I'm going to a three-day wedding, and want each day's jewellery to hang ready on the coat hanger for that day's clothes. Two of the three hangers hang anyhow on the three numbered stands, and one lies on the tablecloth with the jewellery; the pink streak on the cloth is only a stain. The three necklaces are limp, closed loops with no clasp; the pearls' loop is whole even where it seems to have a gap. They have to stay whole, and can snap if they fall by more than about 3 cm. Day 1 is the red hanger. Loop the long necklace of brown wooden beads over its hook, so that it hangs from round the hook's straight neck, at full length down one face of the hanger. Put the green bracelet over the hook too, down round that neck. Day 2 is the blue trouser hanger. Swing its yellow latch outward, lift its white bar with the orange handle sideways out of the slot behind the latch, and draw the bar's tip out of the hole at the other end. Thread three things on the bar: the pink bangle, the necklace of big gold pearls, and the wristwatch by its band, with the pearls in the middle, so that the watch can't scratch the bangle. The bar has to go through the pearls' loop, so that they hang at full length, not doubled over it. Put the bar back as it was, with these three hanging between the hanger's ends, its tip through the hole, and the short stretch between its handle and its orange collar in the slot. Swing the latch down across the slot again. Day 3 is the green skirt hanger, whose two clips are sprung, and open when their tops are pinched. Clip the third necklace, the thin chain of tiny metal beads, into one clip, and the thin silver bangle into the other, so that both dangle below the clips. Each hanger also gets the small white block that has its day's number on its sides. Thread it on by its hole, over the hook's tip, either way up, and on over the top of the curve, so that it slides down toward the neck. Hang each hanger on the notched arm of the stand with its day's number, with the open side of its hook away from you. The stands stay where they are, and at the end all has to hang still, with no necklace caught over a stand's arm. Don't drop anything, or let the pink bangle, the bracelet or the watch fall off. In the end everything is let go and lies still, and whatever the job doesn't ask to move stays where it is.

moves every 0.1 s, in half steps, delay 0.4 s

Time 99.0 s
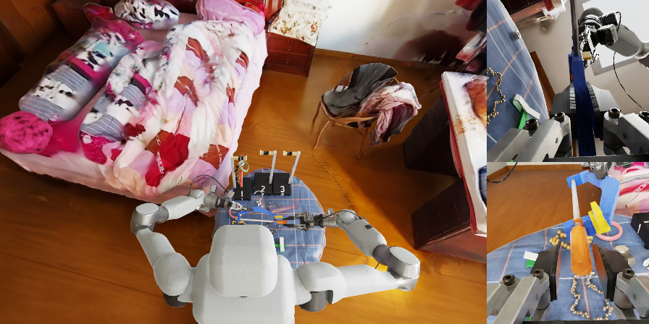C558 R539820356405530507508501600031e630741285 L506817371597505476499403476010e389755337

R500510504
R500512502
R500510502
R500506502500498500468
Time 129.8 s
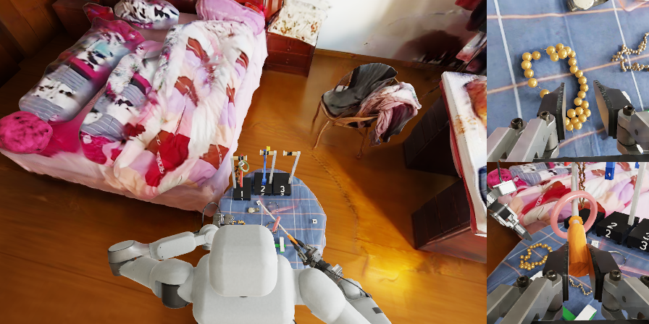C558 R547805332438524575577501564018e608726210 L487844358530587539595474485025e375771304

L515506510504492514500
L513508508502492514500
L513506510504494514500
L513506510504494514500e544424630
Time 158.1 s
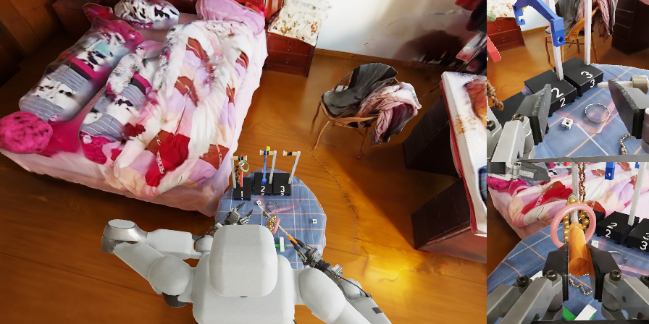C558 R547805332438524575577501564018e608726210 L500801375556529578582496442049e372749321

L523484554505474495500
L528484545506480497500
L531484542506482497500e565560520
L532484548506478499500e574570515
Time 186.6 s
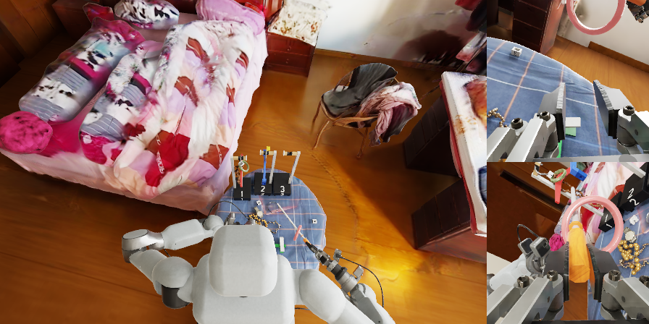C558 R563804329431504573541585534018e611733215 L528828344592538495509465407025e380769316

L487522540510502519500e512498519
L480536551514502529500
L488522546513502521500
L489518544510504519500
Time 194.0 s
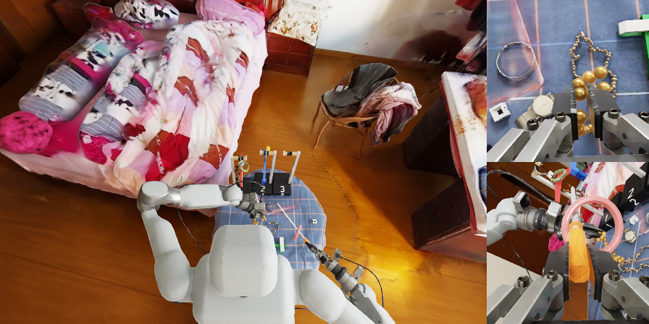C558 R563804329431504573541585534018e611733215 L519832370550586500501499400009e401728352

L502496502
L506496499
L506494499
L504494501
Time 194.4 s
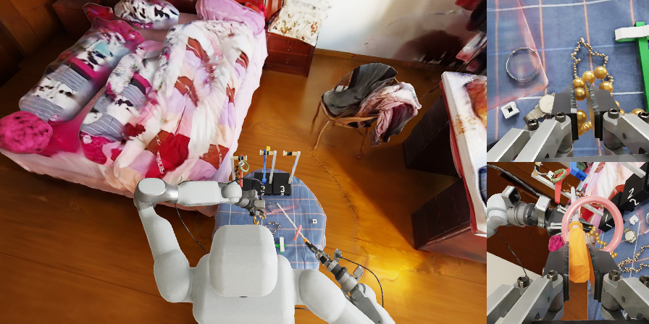C558 R563804329431504573541585534018e611733215 L518828371550587500501500400009e401723352

L504494501
L504496501
L504496501
L504496501
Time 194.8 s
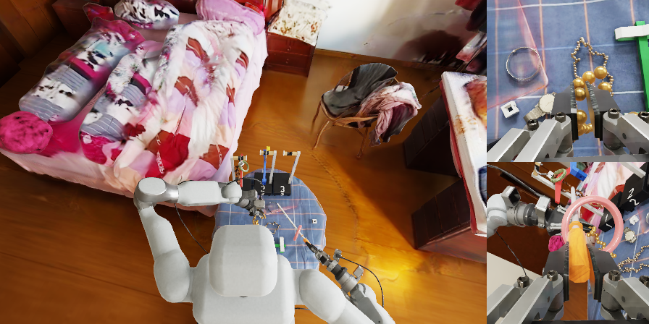C558 R563804329431504573541585534017e611733215 L518828370550587500501500400009e401722352

L504496501
L504496501
L502496500
hold
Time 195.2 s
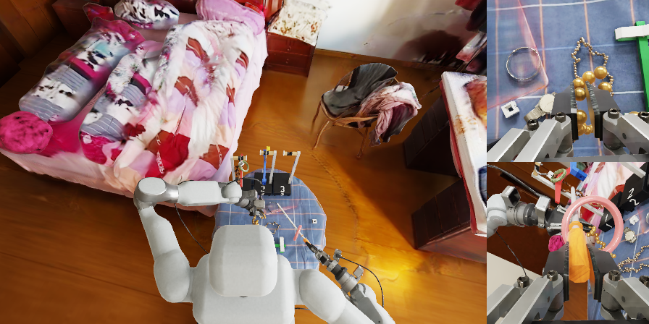C558 R563804329431504573541585534017e611733215 L518828370550587500501500400009e401722352

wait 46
L503474508501492496491
L504446514503484492491
L504432516504482487491e470466482
L506432513504482487491e474458483
L502434514507480489491
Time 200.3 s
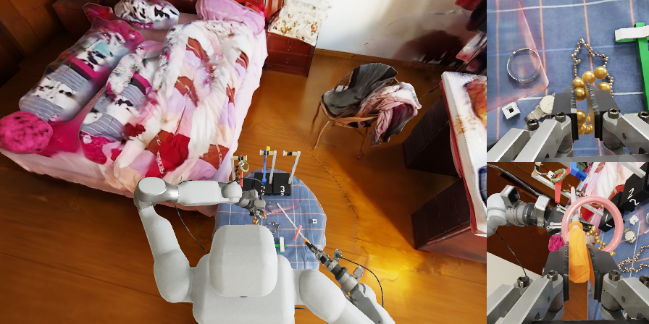C558 R563804329431504573541585534017e611733215 L519826371551586501503500400009e400720351

L503434512507480489491
L509434511504482487491e482470484
L514436516504482487491e493464489
L520444528507480489491
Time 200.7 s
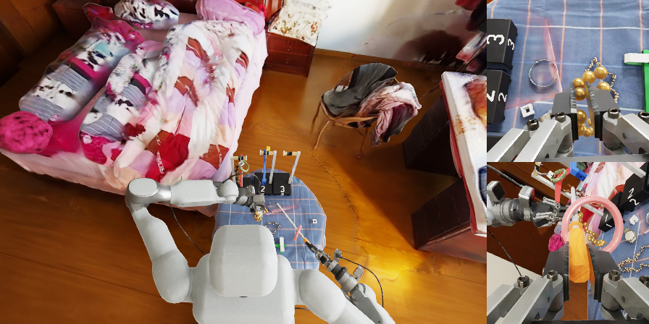C558 R563804329431504573541585534017e611733215 L520812375557581512518502402009e395716348

L528450531505480489491
L540456531505482489491
L546464533505484489491e533486520
L535484510503492494491e530478516
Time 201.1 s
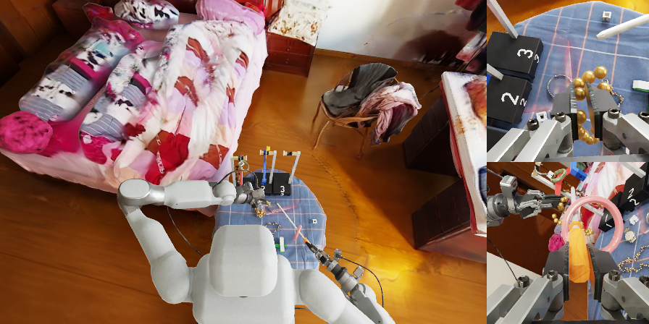C558 R563804329431504573541585534017e611733215 L523798380561575526535504406009e393712346

L516496496
L508506485
L510504485
L510504483
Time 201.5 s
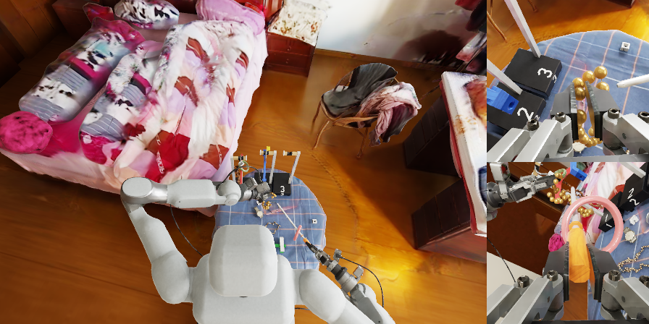C558 R563804329431504573541585534017e611733215 L530792385563570533543504410009e395711348

L510504483e515482504
L510502485e515480504
L503502494
hold
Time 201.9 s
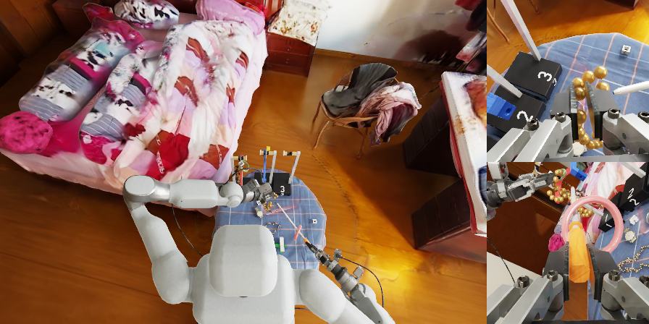C558 R563804329431504573541585534017e611733215 L531793383563570534543504410009e397708349

L502504498
hold
hold
hold
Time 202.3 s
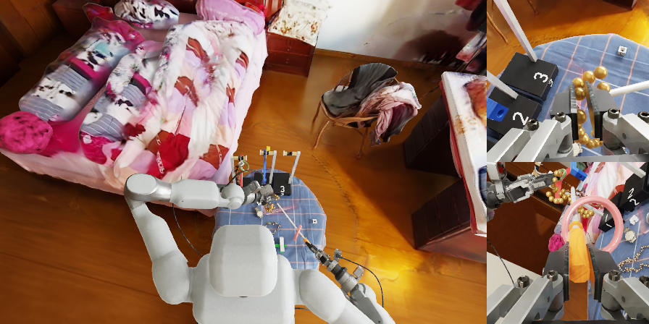C558 R563804329431504573541585534017e611733215 L532793381563570533543504410009e399707349

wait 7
R499500504500496500490 L492500497500514500491
R495500509500492498490 L485500494500528500491
R495500511500488498490 L472500505500528500491
R496498513500488500490 L473498507500528500491
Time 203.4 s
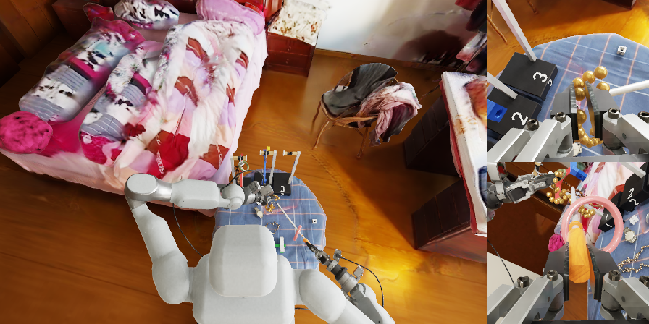C558 R563804329431504572541585534017e612733216 L532793380564570531540504409009e398706349

R497500512500488500490 L474498505500530500491
R496500513500490500490 L477496507500530500491
R496500513500490500490 L477496507500528502491
R493500511500490500490 L475496507502528502491
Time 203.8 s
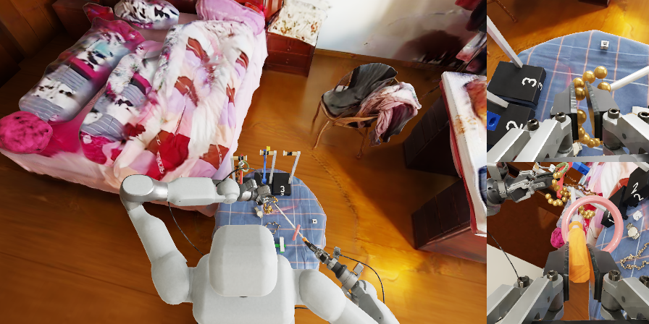C558 R562804330427505568539585536017e614733219 L529793378569570518521503402009e396705347

R495500511500488500490 L478496505502530500491
R495500511500488500490 L478500503500530500491
R495502511500490498490 L478500505500530500491
R495502511500490498490 L478498505502530500491
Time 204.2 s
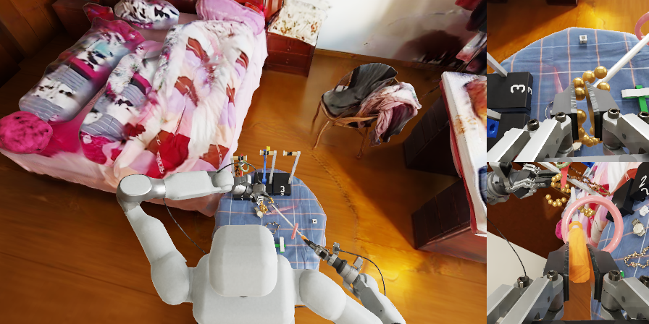C558 R560803332421504562536585539017e618734225 L525793377571570499495503400009e395703346

R495500511500488500490 L480498504502530500491e514514512
R495500511500488500490 L480500500500530500491e518518514
R495502511500490500490 L484498500500530500491
R495502511500490500490 L482498502500530500491
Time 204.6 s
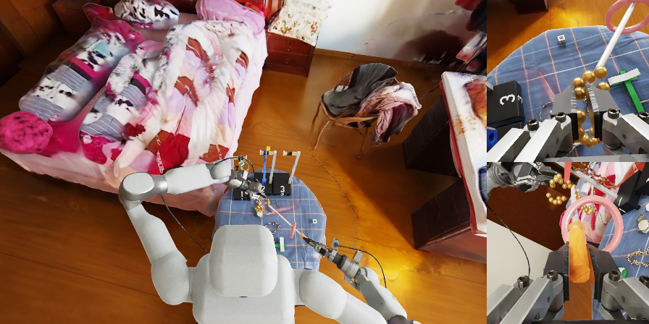C558 R560804334418505557533585541017e621735230 L521793376570570485475504403009e397703348

R495500511500490500490 L482498502500530500491
R495500511500490500490 L482500502500530500491
R497500508500494500490 L490498503500518500491
R499500508500494500490 L493498505500516500491
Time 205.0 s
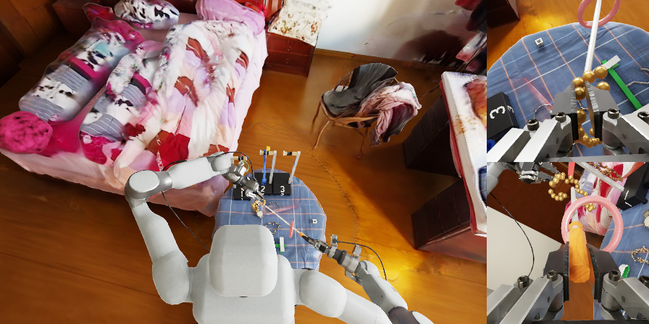C558 R559804336414505550530585544017e624735236 L517793375564570469453504412009e402705350

R497500506500492500490 L488498499500520500491
R497500508500492500490 L492500499500518500491
R499500504 L490500501500518500491
L490498499500520500491
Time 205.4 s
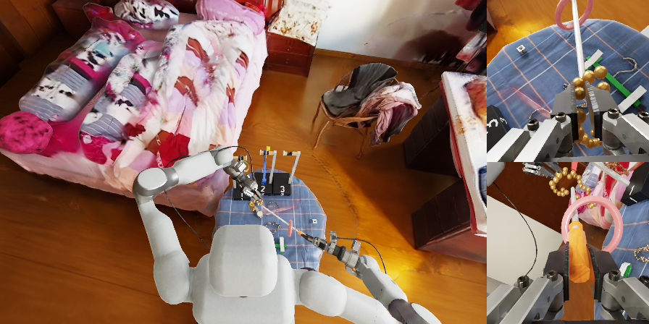C558 R558804337411505545528585545017e626736241 L514793374558570458439503421009e407706353

L490498501500518500491
L494498501500512498491
hold
Le504492500
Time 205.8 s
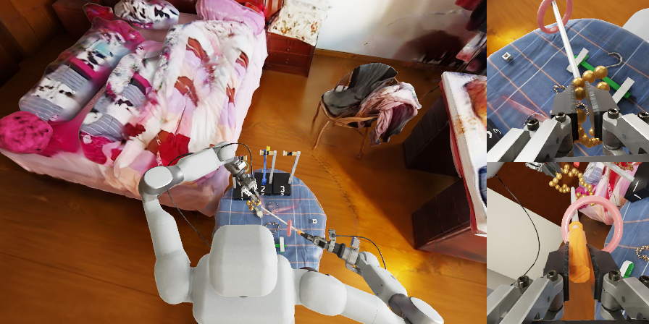C558 R557804338410505542526585547017e627736244 L511793374551570450428503431009e411708355

Le504490500
hold
L500496502
L502496502
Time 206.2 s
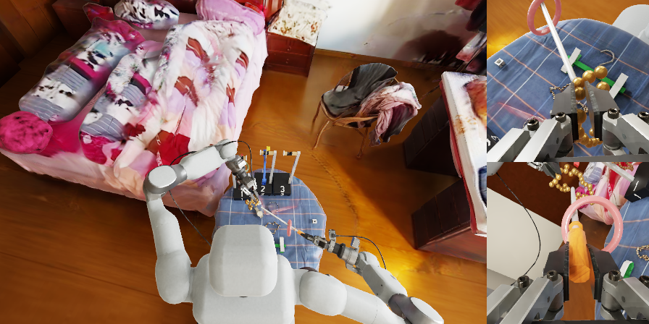C558 R557804338409505542526585546017e627736244 L510793374549570447424504435009e414709356

hold
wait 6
L511502491
L522504481
L527506474
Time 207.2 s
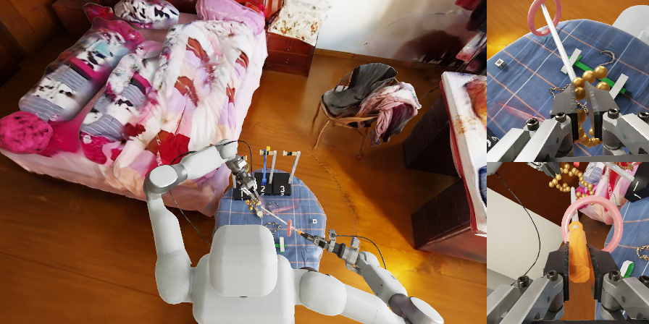C558 R557804338409505542526585546017e628736244 L510793374549570447424504435009e415708356

L527506474500500502491
L527506476
L527504474
L527504474
L527504476
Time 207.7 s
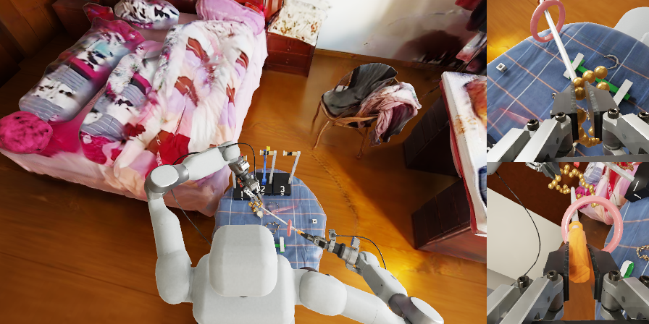C558 R557804338409505542526585546017e628736244 L516793371549570448425504434009e416707357

L529502476
L529502476
L535502472
L539502469
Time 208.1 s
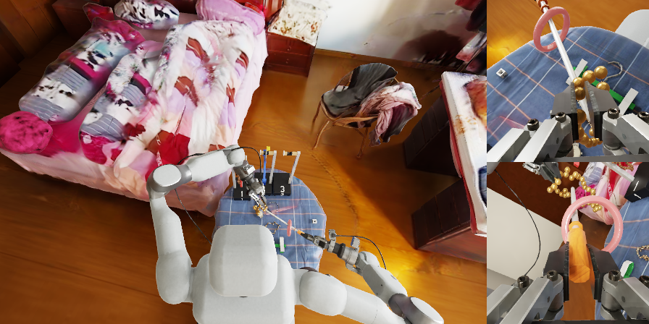C558 R557804338409505542526585546017e628736244 L521794366549570448425503434009e418707357

L542502465
L542502467
L525500477e504516503
L522500481e500522504
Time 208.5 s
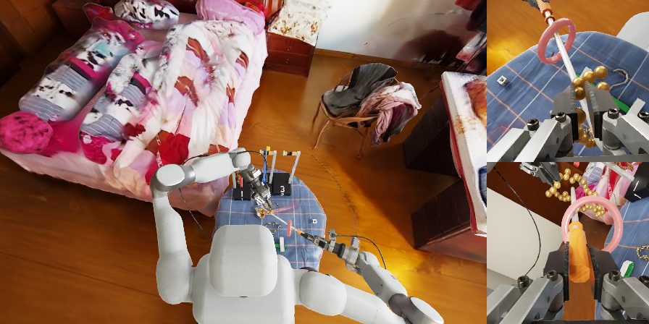C558 R557804338409505542526585546017e628736244 L528795361549570448425503434009e422706358

L524502481
L528504478
L516504484
L509510489e496522502
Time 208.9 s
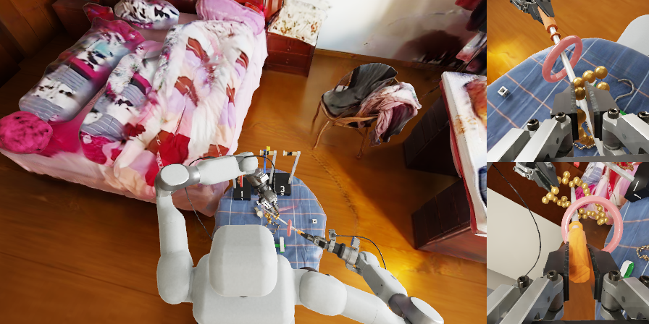C558 R557804338409505542526585546017e628736244 L535795356549570448425504434009e425707359

L505514493e492530503
L505514491
L503514496
L503516496
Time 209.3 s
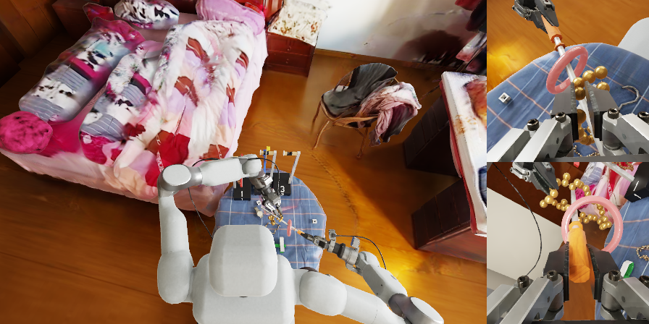C558 R557804338409505542526585546017e628736244 L538796354548571448425504434009e426710360

L505518495
L503514496e496526500
L500508498e492522501
hold
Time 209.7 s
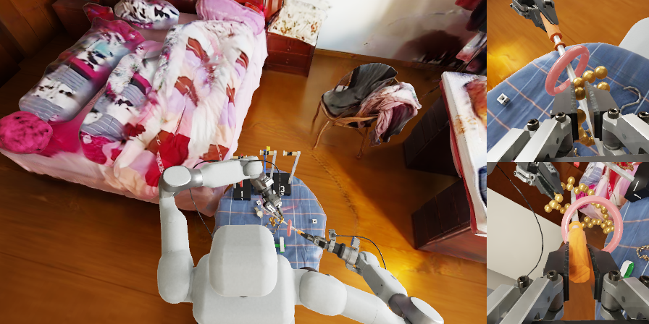C558 R557804338409505542526585546017e628736244 L539798353549570448425504434009e426714360

L498502498
L498504498
L498504500
L498502500
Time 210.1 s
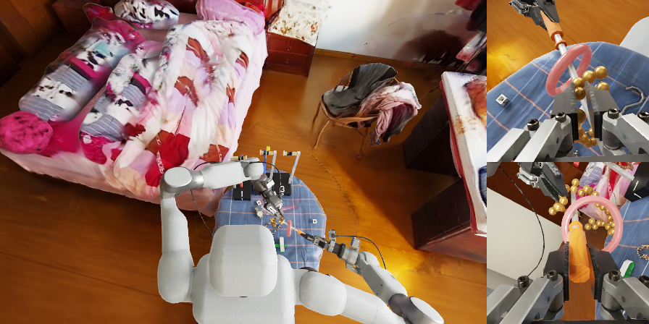C558 R557804338409505542526585546017e628736244 L540799353549570448425504435009e426717360

L496502499
L498502498
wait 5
L498504498495500495491
L498504500489500489491
L498506500484500488491
L498508502484500488491
L500504502489500493514
L500502504496500499513
L502498502500500500511
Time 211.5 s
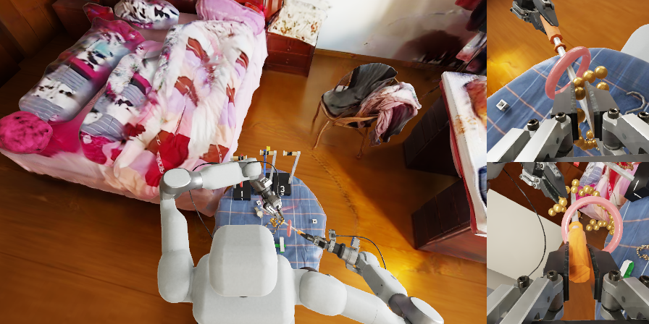C558 R557804338409505542526585546018e628736244 L540800352553563443424504435009e425721360

L504496500e498508500
L504496500e498508498
L504496500
L500500502
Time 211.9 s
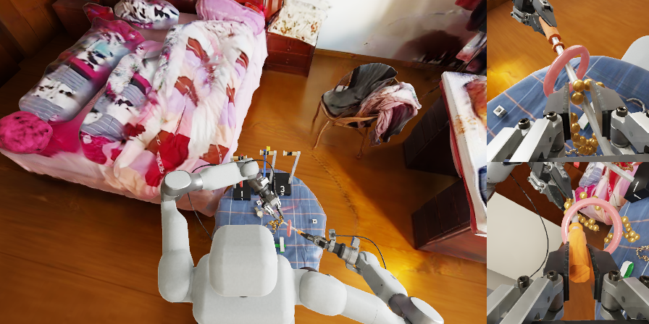C558 R557803338410505542526585546017e628736244 L539801353554560441424503435020e424724360

hold
hold
L493486511
L486472518
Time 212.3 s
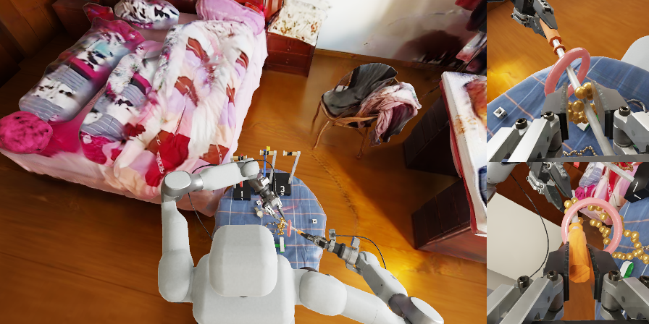C558 R557803338410505542526585546017e628736244 L540800352554560441424503435021e424725360

L485462526
L485462526
L485464524
L485462526
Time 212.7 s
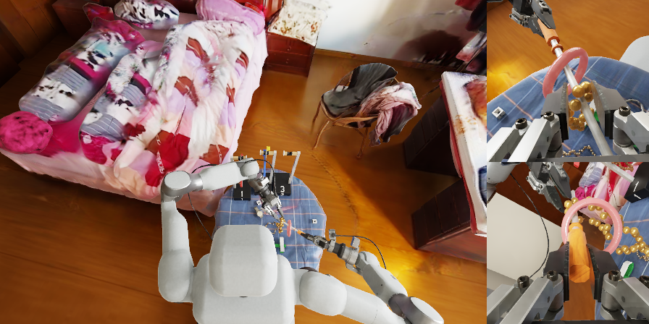C558 R557803338410505542526585546017e628736244 L538798354553560440424503435021e423724360

L492476517
L499488510
L500496502
hold
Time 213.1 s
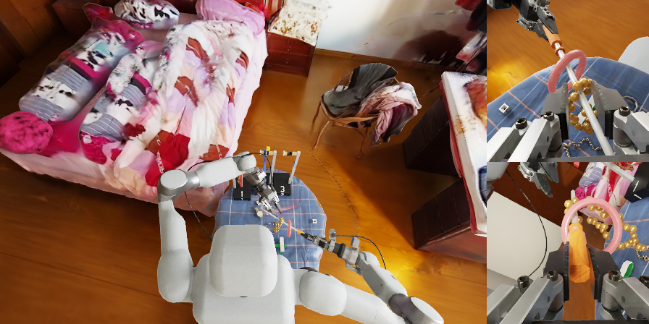C558 R557804338409505542526585546017e628736244 L535792357553560440424503435021e422722360

hold
hold
hold
hold
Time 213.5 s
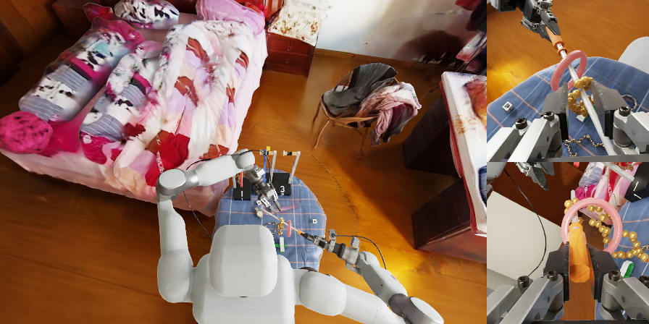C558 R557804338409505542526585546017e628736244 L535791358554560441424503435021e421721360

hold
hold
hold
hold
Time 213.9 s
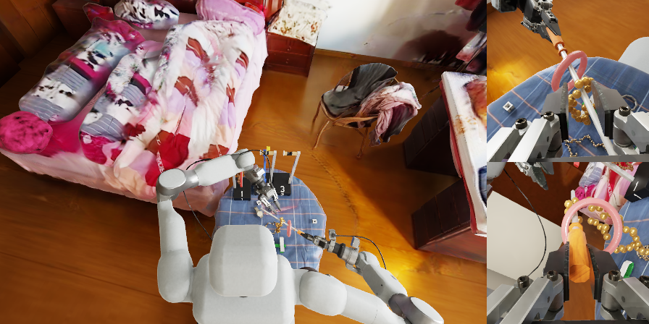C558 R557804338409505542526585546017e628736244 L535791358554560441424503435021e421721360

hold
hold
hold
hold
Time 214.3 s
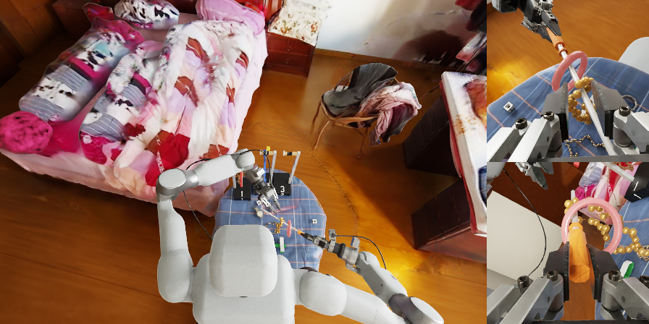C558 R557804338409505542526585546017e628736244 L535791358554560441424503435021e421720359

hold
hold
hold
hold
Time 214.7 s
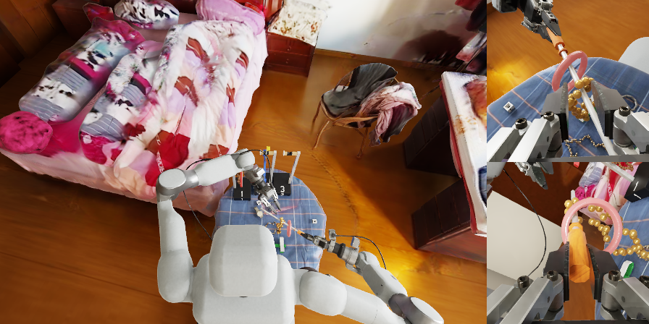C558 R557804338409505542526585546017e628736244 L535791358554560441424503435021e421720359

hold
hold
hold
hold
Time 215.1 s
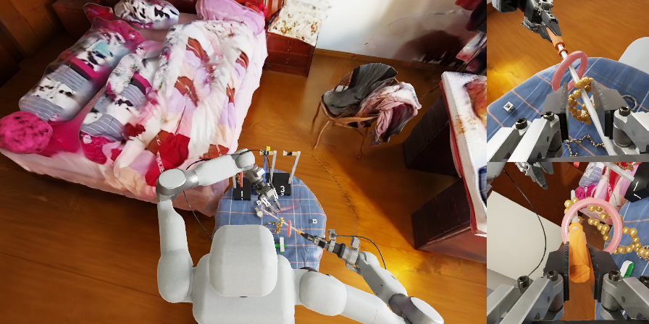C558 R557804338409505542526585546017e628736244 L535791358554560441424503435021e421720359

hold
hold
hold
hold
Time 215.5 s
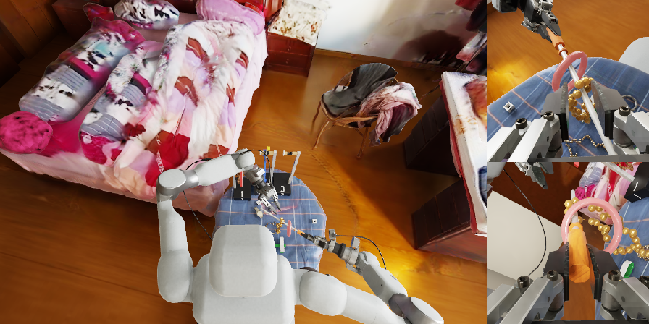C558 R557804338409505542526585546017e628736244 L535791358554560441424503435021e421720359

hold
hold
hold
hold
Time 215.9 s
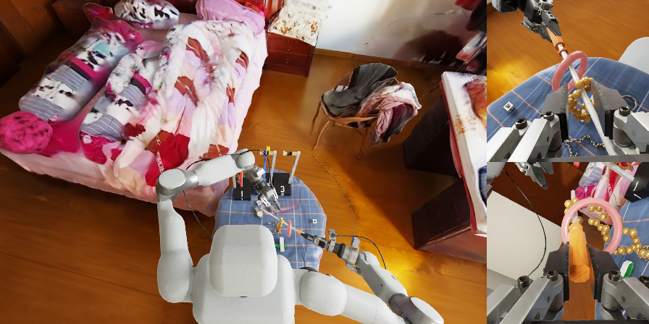C558 R557804338409505542526585546017e628736244 L535791358554560441424503435021e418720359

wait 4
L472502489498494500500
L445502479496488502500
L437504476497488504500
R504500501496502502490 L452512472495482507500
R506500501493504505490 L462522470491472509500
R510500501493506507490 L460528467489466509500
R510502501493506507490 L464528466489466509500
R510502501493506509490 L463528464487468510500
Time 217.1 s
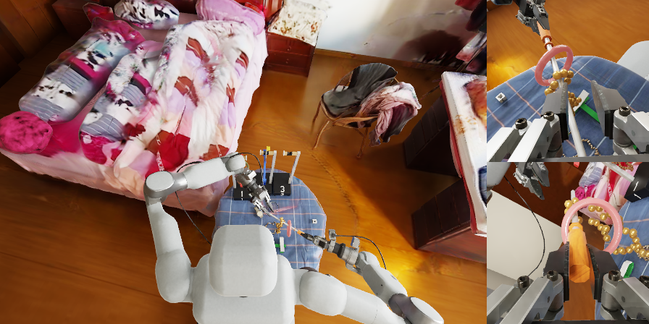C558 R557803338410505542526585546017e627736244 L525791356559560446433499426021e406719354

R510500501493506509490 L463528464487468510500
R510502501491506507490 L466528468489466509534
R510502503491506507490 L468528468489466509534
R510502503493506507490 L472528471489466509525e446524450
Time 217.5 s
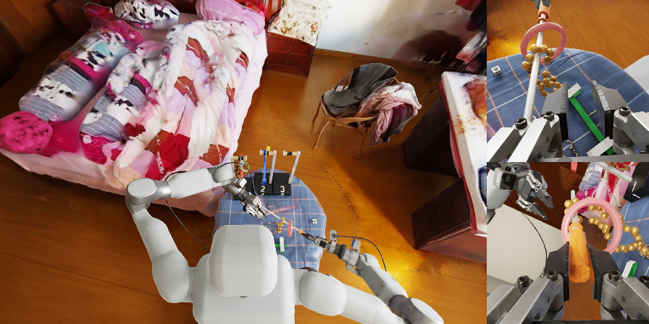C558 R559803338411502545523589540017e627736243 L517797351567561458454489412021e392719346

R510502501493506507490 L475530475489466509508e450528452
R510500501493506507490e492510485 L481528478491466507500
R510500501493506507490e492510483 L481528480491466507500
R512500503493506507490 L481528478491466509500
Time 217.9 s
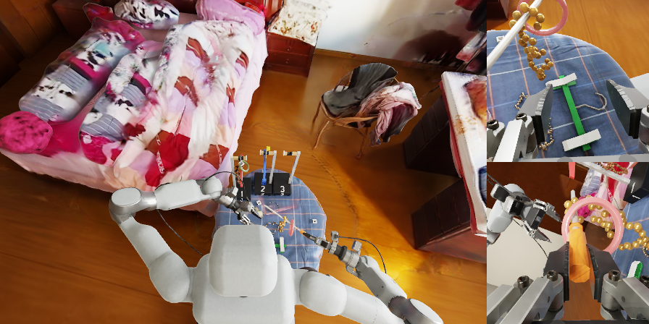C558 R561803338413500548519592534017e627736242 L510803348572564472480480404054e380721337

R513498504493506509490 L479530480491466509500
R512500503493506509490 L483528480491468509500
R510500501493506507490 L484532484491466509500
R510500503493506507490 L491530489493466509500
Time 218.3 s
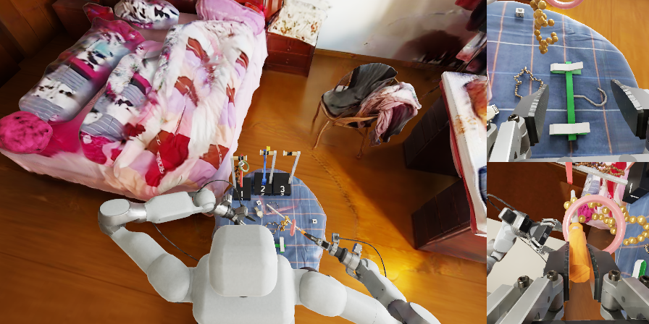C558 R562803338414498551515595528017e626737240 L506809347573567488507474404055e372725328

R508500501493506507490 L493532493493466509500
R508500501493504507490 L498530496495466509500
R508502499491504507490 L498530498495466509500
R510502501491506507490 L502528498495466507500e515518520
